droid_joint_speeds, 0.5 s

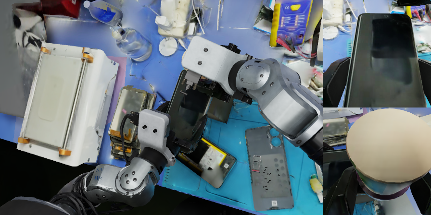R joints -64 -50 38 -10 53 46 29, 315 -6 158, 28 75 -59, 93 -37 -3, 51. L joints -25 39 -41 -51 -73 41 73, 240 39 118, 81 -24 -54, -28 -96 1, 74. Camera 170 -197 718, 12 43 -90, 10 -90 -42

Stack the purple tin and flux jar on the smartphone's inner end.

[-0.09, 0.05, 0.12, 0.13, -0.15, -0.16, 0.26, 0.86, 0.00, 0.00, 0.00, 0.00, 0.00, 0.00, 0.00, 0.60]
